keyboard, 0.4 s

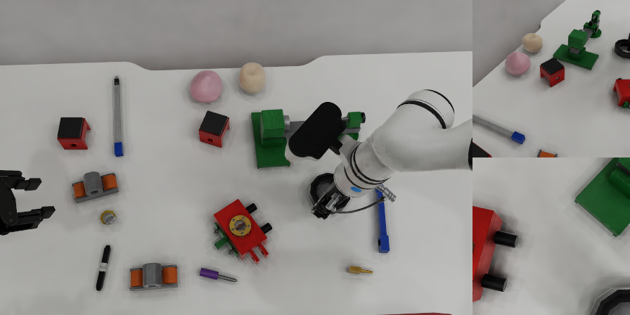R 151 767 295, -14 99 10, 63 1 78, 25. L -274 607 240, 57 74 35, 53 0 -85, 43. Camera 796, 0 90 45, 100 0 0

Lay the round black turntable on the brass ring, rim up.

R> a1 f8 w1 x8 L> x1
